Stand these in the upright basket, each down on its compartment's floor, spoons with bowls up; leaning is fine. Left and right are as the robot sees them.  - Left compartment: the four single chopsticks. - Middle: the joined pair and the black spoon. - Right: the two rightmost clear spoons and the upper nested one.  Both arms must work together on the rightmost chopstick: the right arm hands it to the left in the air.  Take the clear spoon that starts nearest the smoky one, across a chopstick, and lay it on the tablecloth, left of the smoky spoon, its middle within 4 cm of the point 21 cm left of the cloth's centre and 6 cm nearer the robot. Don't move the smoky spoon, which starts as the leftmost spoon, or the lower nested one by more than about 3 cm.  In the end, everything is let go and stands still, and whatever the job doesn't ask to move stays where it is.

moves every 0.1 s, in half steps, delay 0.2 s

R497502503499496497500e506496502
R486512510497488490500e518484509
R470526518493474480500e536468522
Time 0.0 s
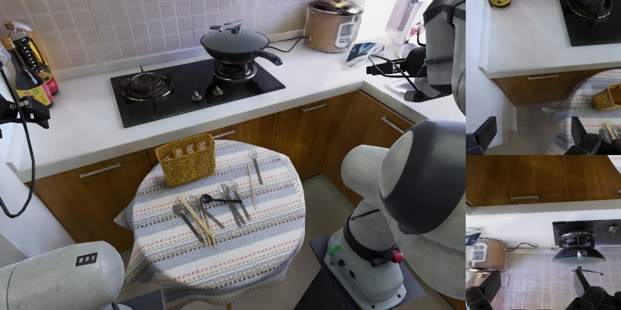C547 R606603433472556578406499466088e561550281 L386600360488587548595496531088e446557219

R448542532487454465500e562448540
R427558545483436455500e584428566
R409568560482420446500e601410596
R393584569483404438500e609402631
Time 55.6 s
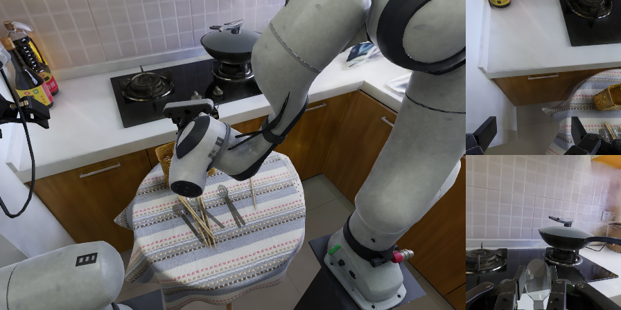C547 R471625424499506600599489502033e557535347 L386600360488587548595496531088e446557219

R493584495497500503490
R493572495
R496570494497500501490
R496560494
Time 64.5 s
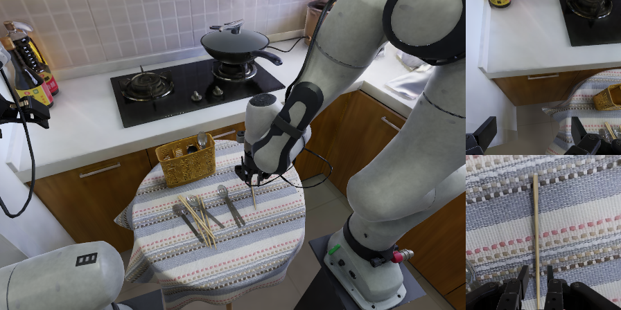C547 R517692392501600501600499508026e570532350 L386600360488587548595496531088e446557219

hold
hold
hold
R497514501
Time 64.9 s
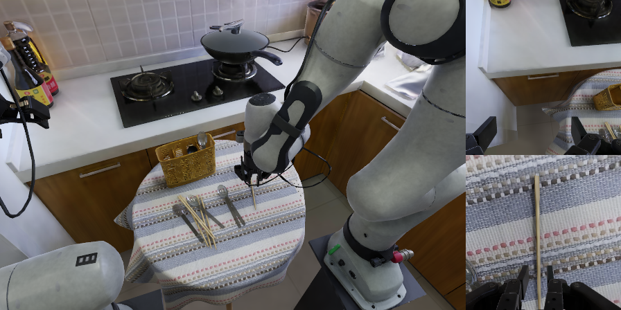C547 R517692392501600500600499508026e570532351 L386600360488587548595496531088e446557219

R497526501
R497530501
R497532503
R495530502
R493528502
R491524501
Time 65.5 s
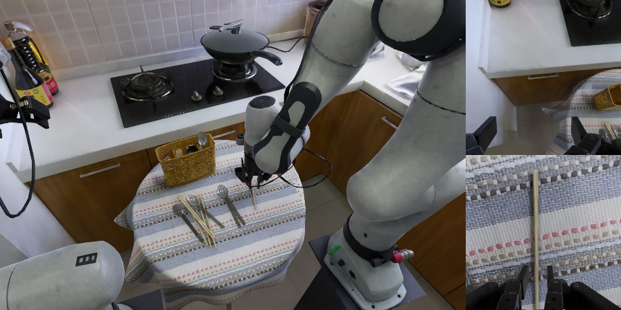C547 R518695392501600499600499509026e569533355 L386600360488587548595496531088e446557219

R490520498504504501500
R490516498506504502500
R492514499506502502500
R492512499
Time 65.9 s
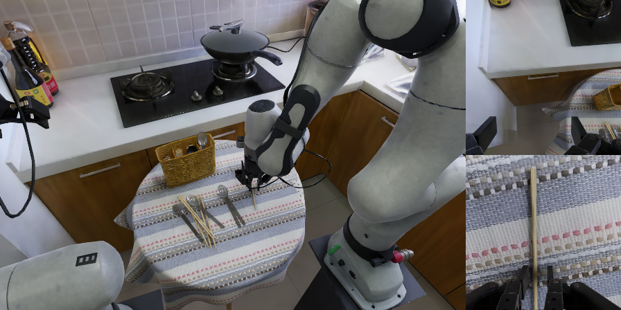C547 R518699392501600498600499509026e567535359 L386600360488587548595496531088e446557219

R494510500
R492506499
R492504499
R492502499
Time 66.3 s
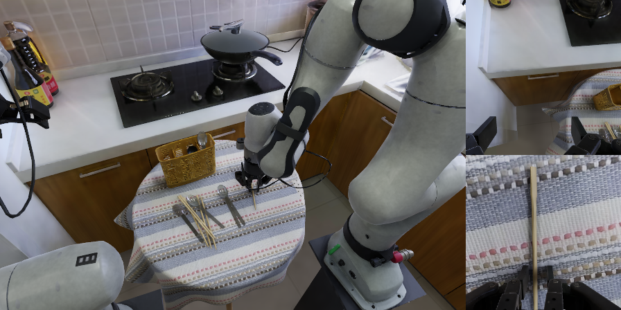C547 R518700392501600499600499509026e566536361 L386600360488587548595496531088e446557219

R492502499
R494502498
R494502498
R494502498
R497502497
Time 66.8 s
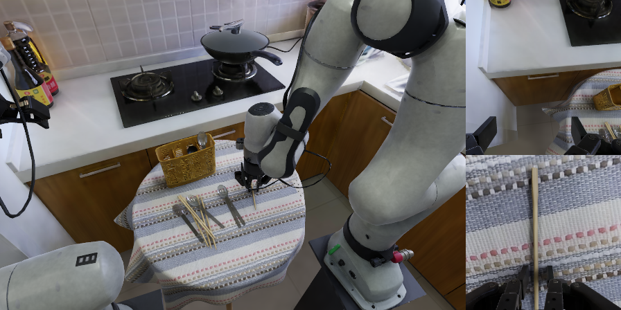C547 R517701392501600499600499509026e566536361 L386600360488587548595496531088e446557219

R497502497
R497502497
R497502497
R497502497
R497502497
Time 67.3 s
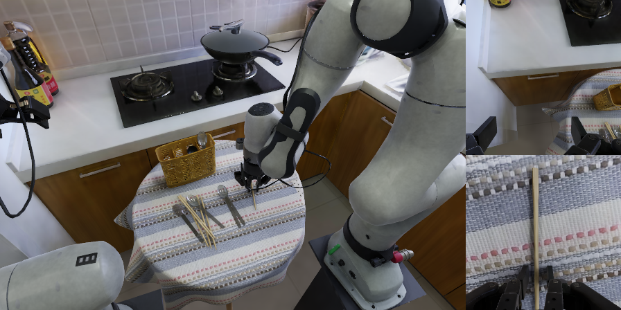C547 R517701392501600500600499509026e566536361 L386600360488587548595496531088e446557219

R500502496
R501502496
R501502496
R501502496
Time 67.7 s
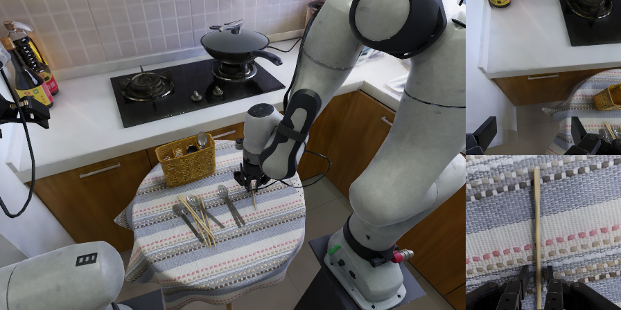C547 R516701392501600501600499508026e566536361 L386600360488587548595496531088e446557219

R501502496499502502474 L523506513493502495460
R501502496497502501474 L545512528486504491460
R503490497498500499476 L569518543480506484460
R506480496498500499492 L584520555477506481465
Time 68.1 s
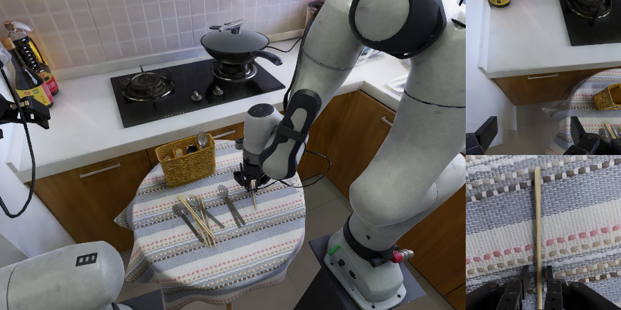C547 R516701392500600501600500508016e566536361 L386601360488587548595496530077e445556219

R506470496498500499495 L586520562475506480482
R507448498498500499495 L585520564474506479489
R512428502501498498495 L585520564472506479500
R516412504 L584520561472504479500
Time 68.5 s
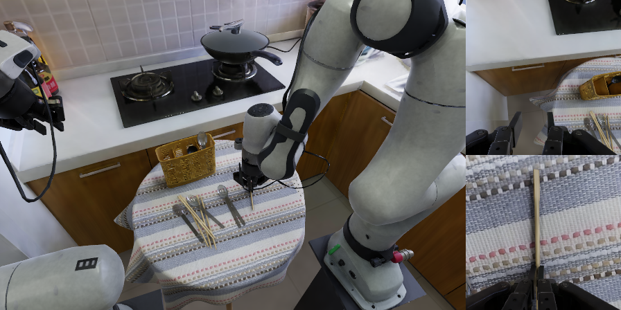C547 R514700391499600500600501507005e566536360 L398604365496592540596492527034e440550225

R512398502504492500495 L584520561474504479500
R510390497505490504495 L584520560474504477500
R505388493504490506495 L584518560474504477500
R500388489504488508495 L583518557474504479500
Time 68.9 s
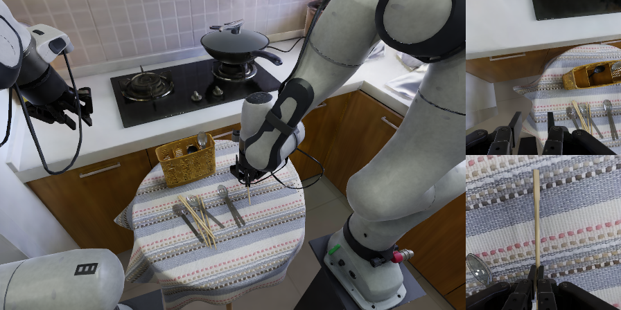C547 R511690392497600498600503506005e569532350 L410607373506596528596486525034e434540237

R494390483503488510495 L583518557474504479500
R486390480502488511495 L583518557474504479500
R491414484503490510495 L562512545480502484500
R485414484500488511495 L562512547480502484500
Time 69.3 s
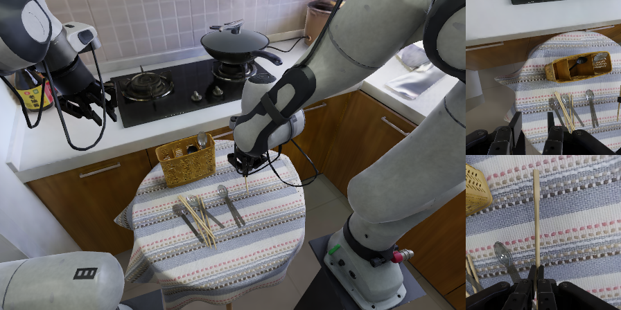C547 R509676391493600498599507510005e574529334 L422610380516597516595480523034e430533250

R475414482499488515495 L566512546478502483500
R465406480496486518495 L576514548477502483500
R470420482496488516495 L563512543482502487500
R461418479497486520495 L564514545480502486500
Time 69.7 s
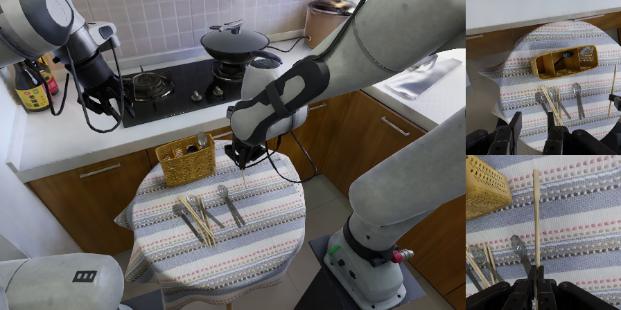C547 R505665390489599499598511514005e579528323 L431612386524597507594476522034e428529262

R453418476496484522495 L570514548478502483500
R444412473495482526495 L577514550477502481500
R456426475496484522495 L560512544480502484500
R453432476496484522495 L565514548480502486500
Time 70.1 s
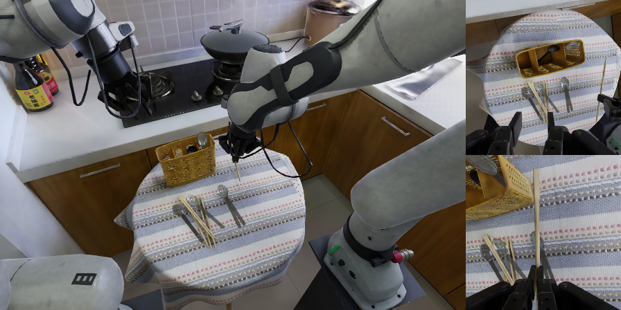C547 R500657389482598499597518518005e583529318 L439614390529596498594472522034e427528273

R454438474496484522495 L571514550478502483500
R449440472495482524495 L580514554475502482500
R454444474494484521495 L586518556473504481500
R460450476495484519495 L589522559473504481500
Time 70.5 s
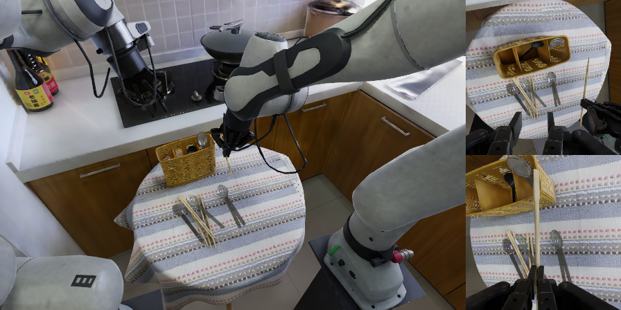C547 R492648387473596497593527523005e587529316 L450617397537592488592467522034e426528288

R467454479496486516495 L584524560473504481500
R477464481495490513495 L579530547475504482500
R486470482496492511495 L568534534478502483500
R491476484496492509495 L560532523482502487500
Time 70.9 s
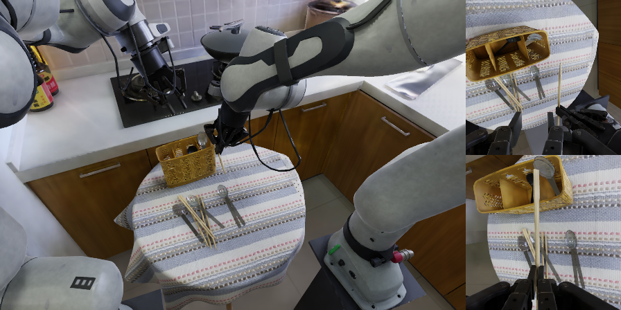C547 R487644386467594495590533527005e588529316 L462620403544587476589461523034e426531303

R493476485497492507495 L544522514486500491500
R493478485497492507495 L533516504488498491500
R493478485497492507495 L526512499490498492500
R495478485497492507495 L521512495491498495500
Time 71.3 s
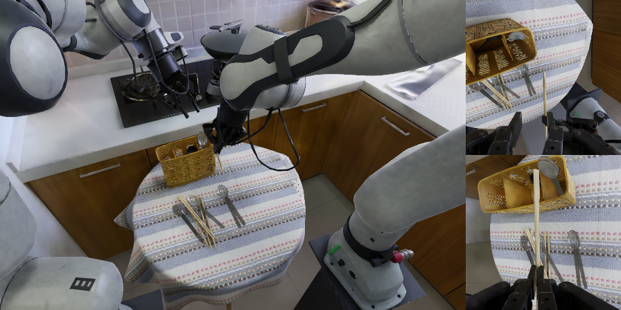C547 R486643386467594494590534527005e588529316 L470626406548582468588458523034e427536314

R494478487497494507495 L519514494493498495500
R494478487497494507495 L519514494493498495500
R494478487497494507495 L519514494493498495500
R494478487497494507495 L519516494493498495500
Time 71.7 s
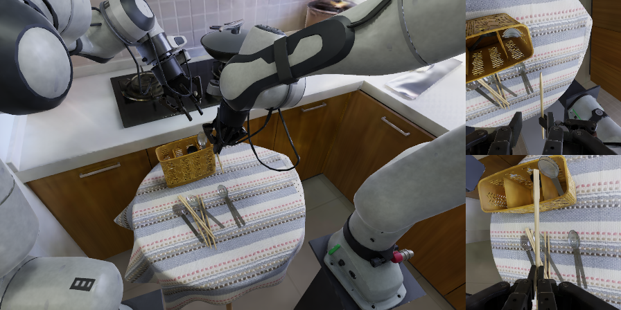C547 R486643386467594494590534528005e588529316 L472628405549580465587457524034e427537316

R494478487497494507495 L520516493494498493500
R496480488497494507495 L515512493496496494500
R498484493499496504495 L512510496497496497500
R501490496 L508506496
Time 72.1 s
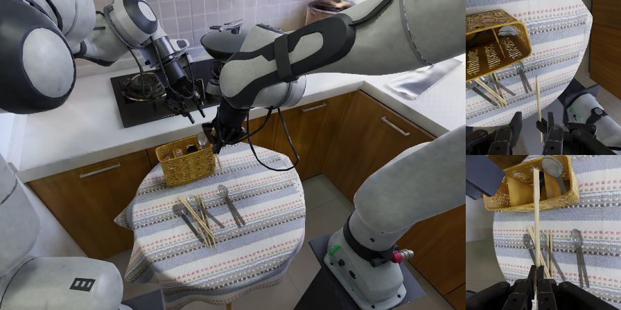C547 R485642385465593493589536528005e588529316 L474630405550579464587457525034e427537317

R503496499 L508506496
L508506496
L508506496
L508506496
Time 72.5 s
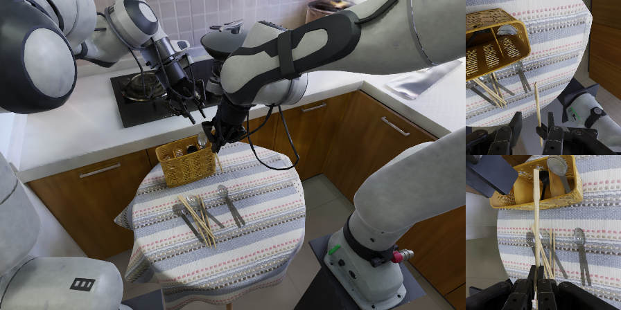C547 R485640384464593492588537529005e589529314 L474630405550578463587457525034e427537317

L508506496
L506506496
L505506498
L503504499
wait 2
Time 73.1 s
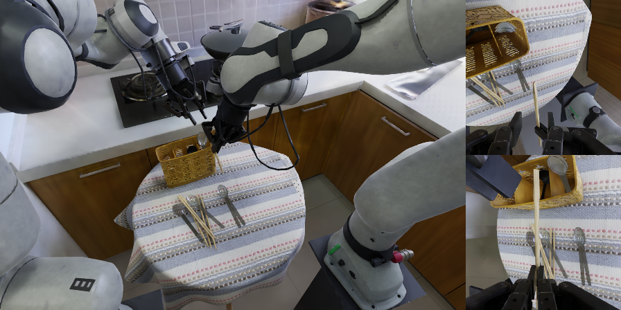C547 R485640384464593492588537530005e589529314 L475630404551578463586456526034e427537317

hold
hold
hold
hold
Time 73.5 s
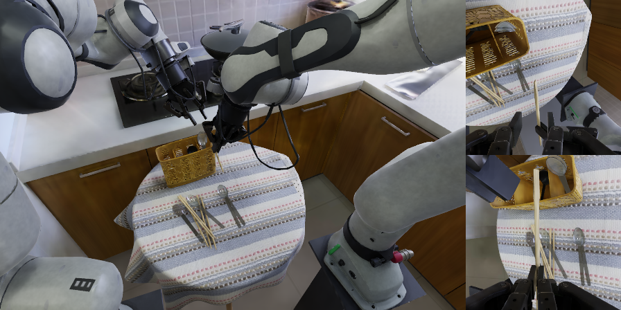C547 R486640384464593492588537529005e589529314 L475630404551578463586456526034e427537317

hold
hold
hold
hold
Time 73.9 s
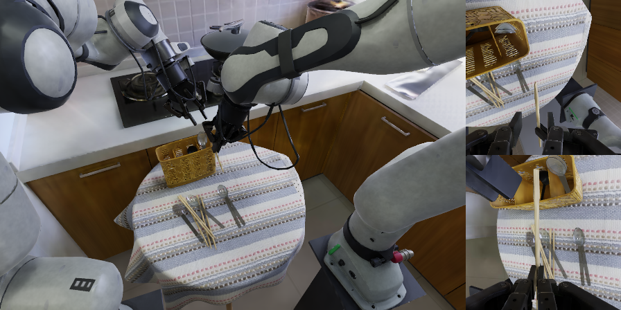C547 R486640384464593492588537529005e589529314 L475631404551578463586456527034e427537317

L506512502
L511526504
L512526502
L516532504
L514532508499502497500
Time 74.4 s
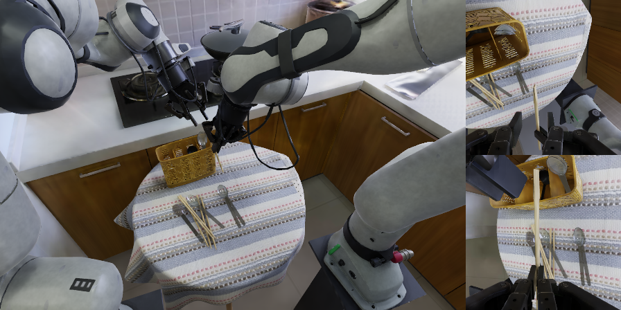C547 R486640384464593492588537530005e589529314 L476632404551578464586456527034e427537317

L512532509
L509528510
L507524509
L507522509
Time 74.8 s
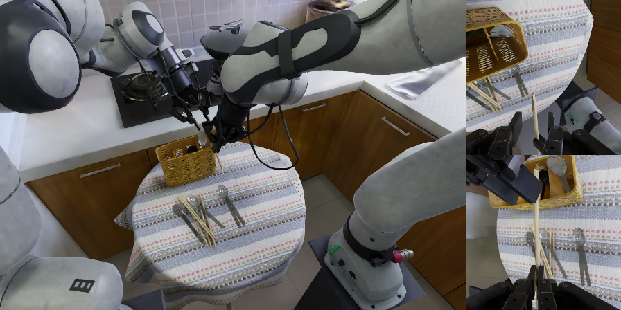C547 R486640384464593492588537530005e589529314 L478636404551578464586456527034e428538319

L508518507
L508518507
L508520507
L506516507
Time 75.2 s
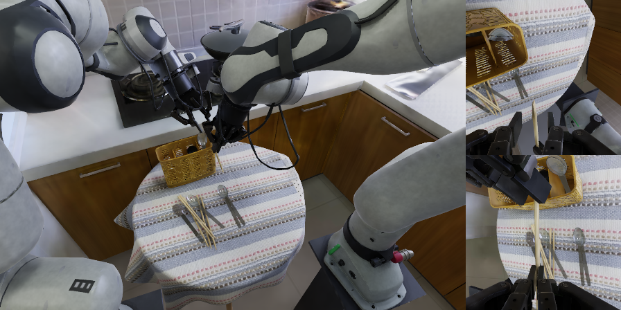C547 R486640384464593492588537530005e589529314 L479639405551578464586456528034e428539320

L504512506
L502510505
L502506507
L500506506501504498466
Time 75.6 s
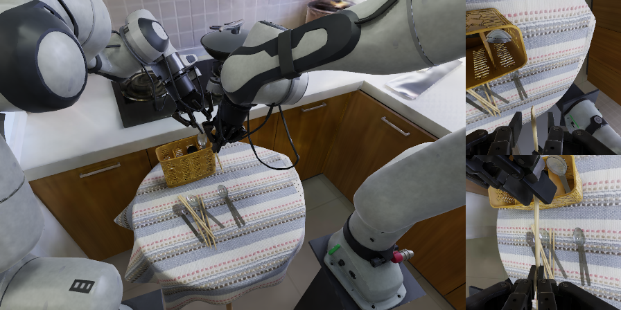C547 R486640384464593492588537530005e589529314 L480640405551578464586456528034e428539321

L500504506501504498466
L500504506501504498468
L500502506501504498485
L500502506501504498495
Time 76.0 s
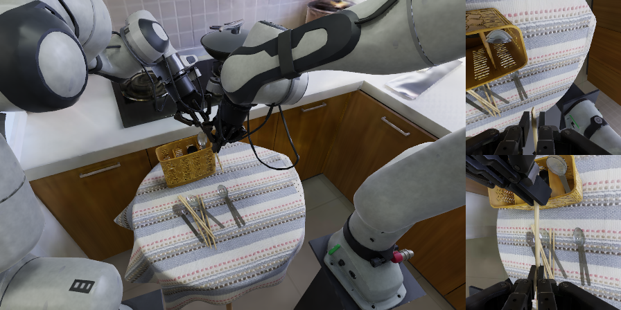C547 R486640384464593492588537530005e589529314 L480641405551578464586457528015e428540321

L500502506501504498495
L500502506501504498495
L500502506
L500502506
L500502506
L500502504
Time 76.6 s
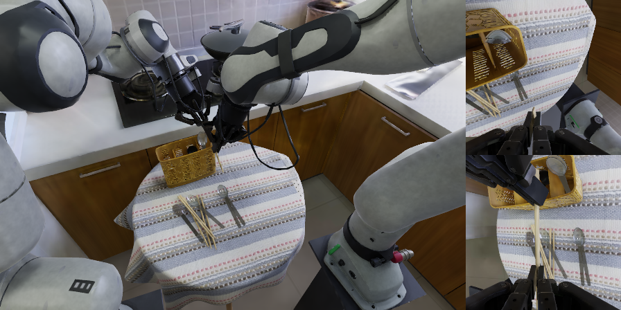C547 R486640384464593492588537530005e589529314 L480641405551578464586456527005e428540321

L499502504
L499502504
R497500497
R497500497
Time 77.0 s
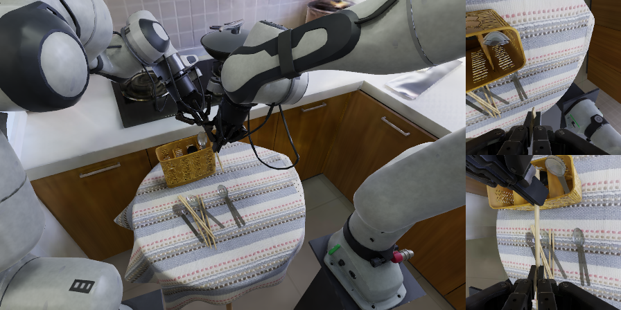C547 R486640384464593492588537529005e589529314 L480641405551577463586456526005e429540322

R497500497
R497500497
R497500497
R497500497
R497498497 L497500503
R497498497 L497500503
R497498497 L497500503
R497498497 L497500503
R497498497 L497500503
R497498497500498500530 L497500503
R497498497500498500530
R497498497500498500530
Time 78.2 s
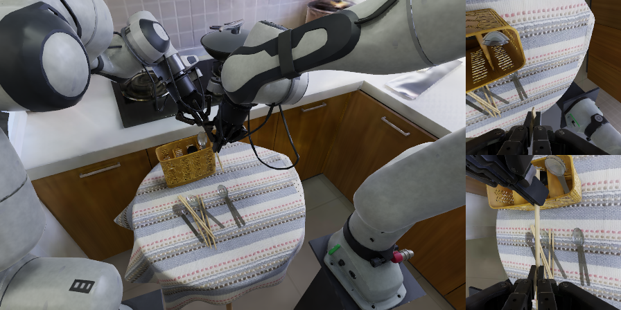C547 R486640384464593492588537529005e589529314 L480641405552577462586455526005e428540322

R499500502499500502517
R504500508499502502505 L501498492
R505500508 L502498490
R505500508 L502496490
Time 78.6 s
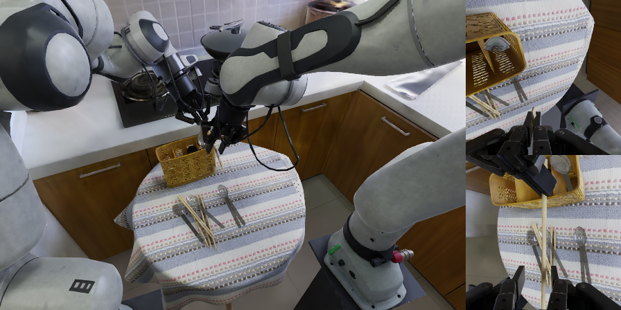C547 R485640383464593492588537531035e589529314 L480641407552577463585455526005e428541323

R505502508 L502496490
R505502508 L502496490
R505502508 L502496490
R505502508 L502496490
R505502508 L502496490
R520476514 L502496490
R532450516 L499496491
R544426514 L499498491
R567432521504498495500 L496498492
R587448531508498490500 L496498492
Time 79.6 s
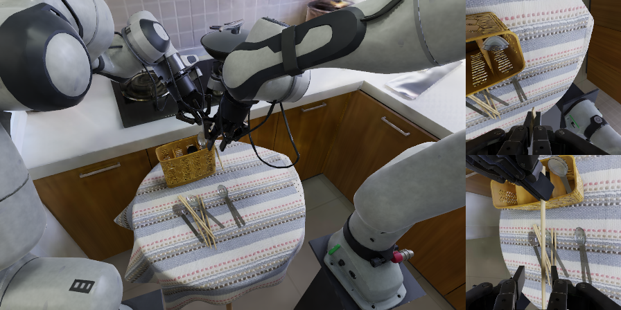C547 R486637384462592491588539529035e591530312 L480641407552577463585455526005e428541323

R599470537509500488500 L496498492
R607490540508500486500 L496498492
R613506540508500484500 L496498492
R615512541508500484500 L496498492
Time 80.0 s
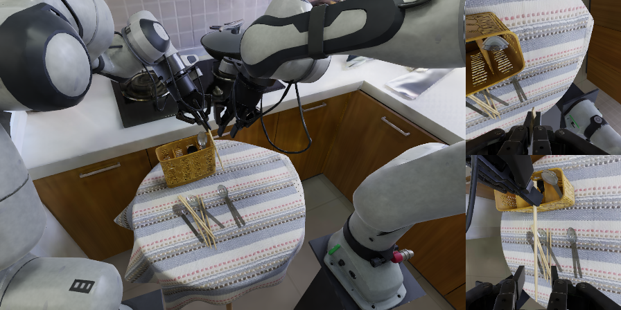C547 R495627388463592493588538529035e596532305 L480641407552577463586455526005e428541323

R616512539510500485500 L496500492
R616510539510500485500 L496500492
R616508537510500485500 L498502495
R616506537508500484500
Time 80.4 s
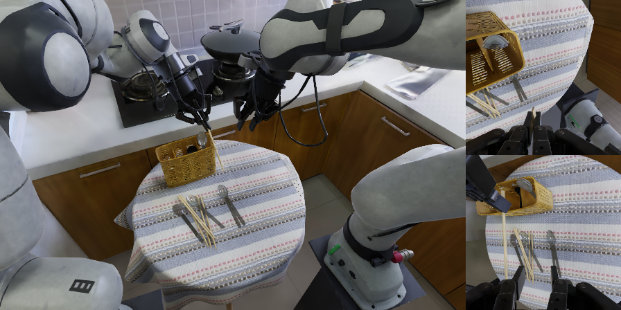C547 R509627394467594496590533530035e598534301 L480641406552577463586455526005e428541323

R616506537508500484500
R614506537508500484500
R615506535508498484500 L494496500505496504495
R615508535508498484500 L487492500508494507495
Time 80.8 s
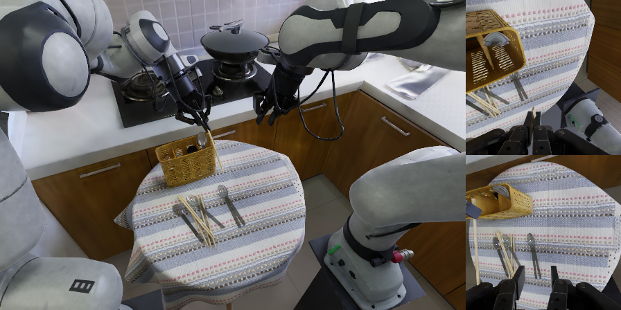C547 R523627400471596500591528530035e599536297 L480641406551577463586455526005e428540322

R615508535508500484500 L484488498513492511495
R615506535508500486500 L480482497518490515495
R616506533508500486500 L476478495522488521495
R616506533508500484500 L475476493524486522495
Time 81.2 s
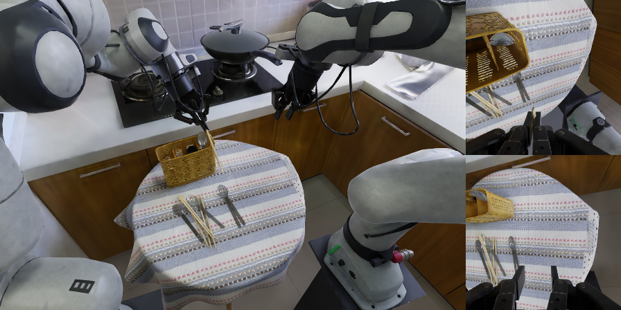C547 R537627406475597503592523531035e599537294 L478640405549580466587458526005e429538319

R616506533506500483500 L473474492526486523495
R615506530506500483500 L471474491526486523495
R613506530506500483500 L469476491526486523495
R614504532506500483500 L469476491524486522495
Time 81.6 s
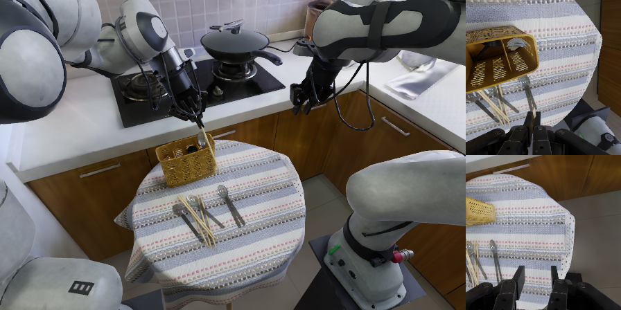C547 R551627412479597507593518531035e598538293 L475636405541588478590465527005e429534309

R613502534506500483500 L471478491524486522495
R612502538508500484500 L472478494525486520495
R582500531505500487500 L470472495529484524495
R555500523504498489500 L464468493533482527495
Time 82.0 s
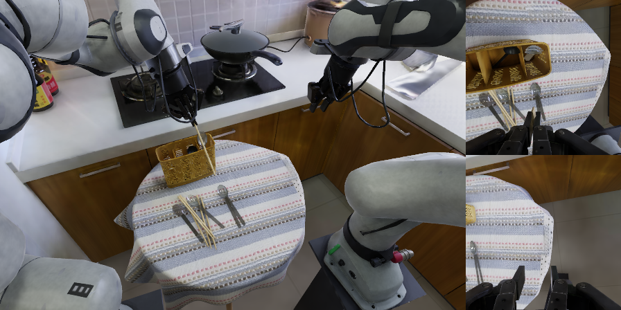C547 R565628416483598510594513531035e596538292 L470632404531595491592472529005e429530297

R535500515502498490500 L463462490536480530495
R525500514502498490500 L462458488536480530495
R525502512500498489500 L461456485536482530495
R525502512500498489500 L460456487536482530495
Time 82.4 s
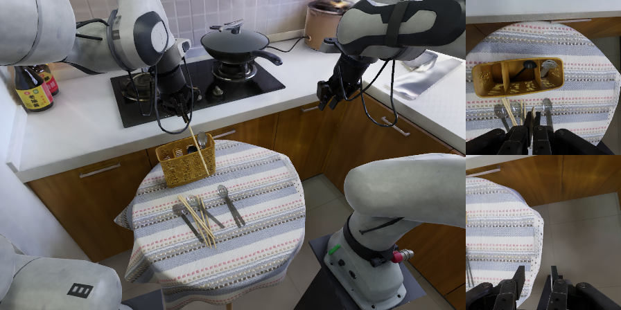C547 R571627417484598512595512530035e596538292 L464628403516598508592482534005e429528285

R525502512500498489500 L457458490537482531495
R524502511500498489500 L454458491537480531495
R524500511500498489500 L453458493537480531495
R519500511501500492500 L453458495536482530495
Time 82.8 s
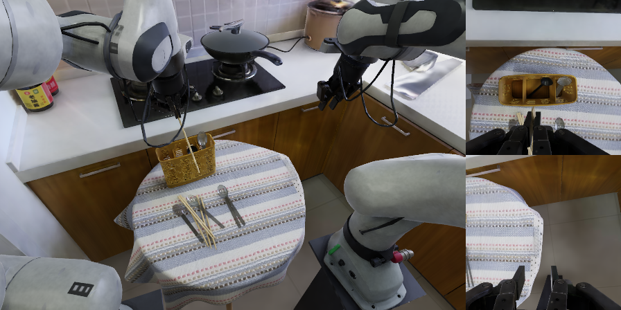C547 R571627418485598512595511531035e596538292 L458622401497597526591492540005e430528272

R517502511500500494500 L451458499538482529495
R517502511500500494500 L450458503538482529495
R517502511500500494500 L448462513537482531495
R517502511500500494500 L447466521537482531495
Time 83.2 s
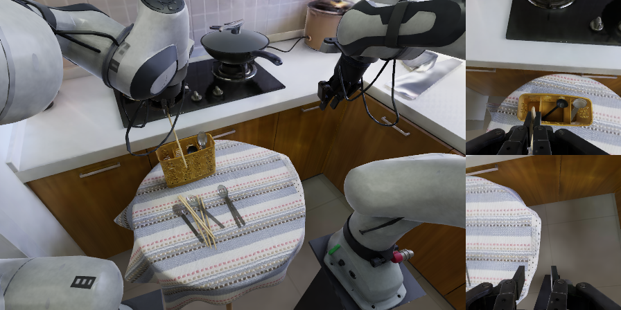C547 R572627418486598512594510531035e596538292 L451617400478588541588499548005e434530262

R517502511500500494500 L458478533529486524495
R515502510500500494500 L468490539520490514495
R514502509 L478496541514494509495
R508502507 L486498542509498504495
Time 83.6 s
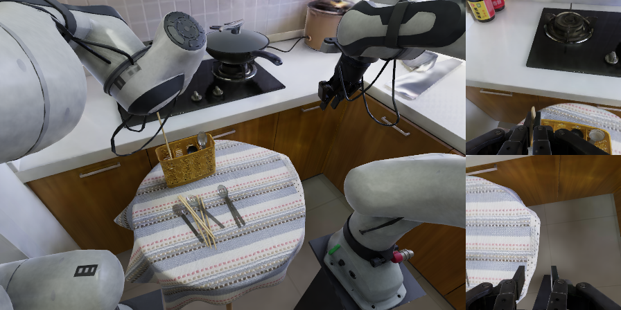C547 R572627418487598512595509531035e596538292 L444614402460576552582504556005e441532257

R506504507 L496500539507500503495
R506504507 L504502534
R504504506 L507504533
R504504506 L508504535503500497495
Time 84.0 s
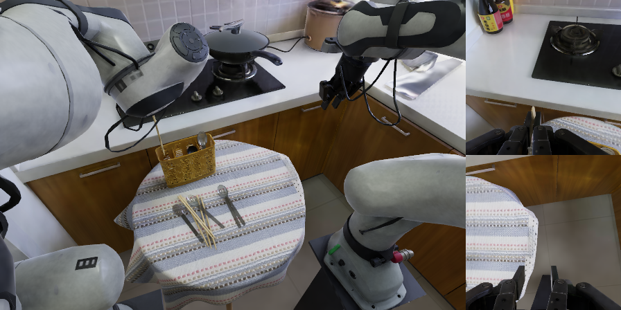C547 R573627418487598513595508531035e595538292 L440613404455571555581506559005e445532258

R504504506 L507504539
R504504506 L507506543503500497495
R504504506 L510504540
R504502506 L514500537
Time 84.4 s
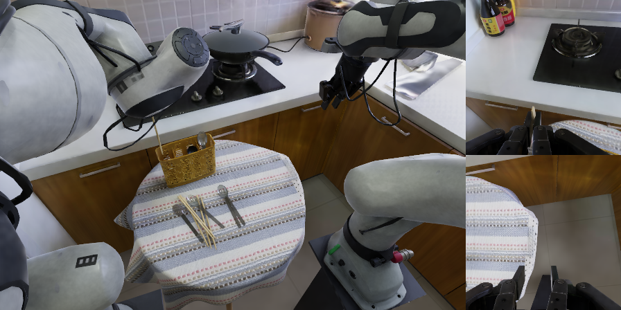C547 R573627418487598513595508531035e595538292 L439614405454569555580507559005e446532259

R503502503 L517496534502502494495
L517492534502502494495
L518492532502502494495
L518492532502502494495
